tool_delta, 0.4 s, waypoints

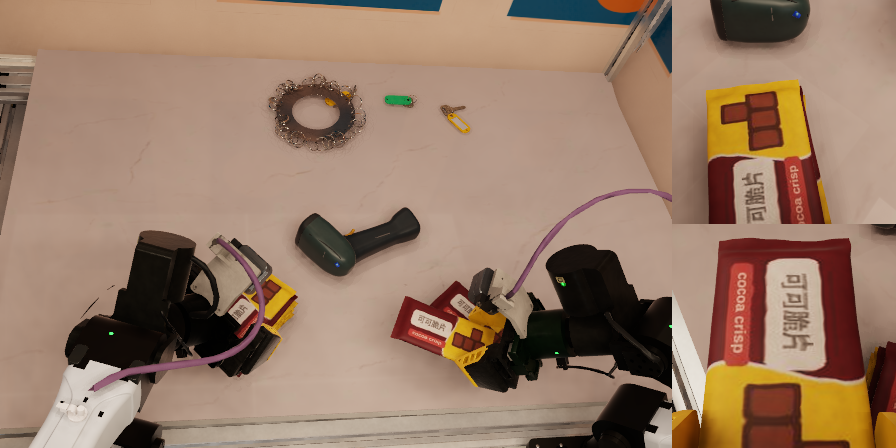R 287 775 407, -67 70 23, 37 4 93, 66. L -8 767 427, 55 62 55, 72 -2 -69, 92. Camera 887, 12 80 59, 99 -14 0

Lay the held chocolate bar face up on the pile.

R482505500484498511459 L481494502508496495501
